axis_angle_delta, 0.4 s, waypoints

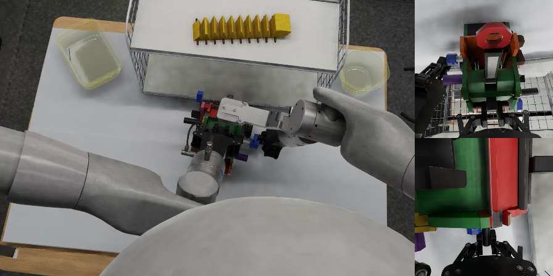R 438 -52 37, 19 25 -95, 98 -13 17, 12. L 408 43 132, 70 -10 -71, 13 99 -1, 14. Camera 96 34 1021, 32 4 -95, 11 -99 0

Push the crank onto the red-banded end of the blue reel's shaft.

right position: 0.0 0.2 0.0; rotation: 0.99 -0.14 -0.06 1.7; gripper: 0.0
left position: 0.0 0.0 0.0; rotation: 0.94 0.33 0.06 0.1; gripper: 0.0
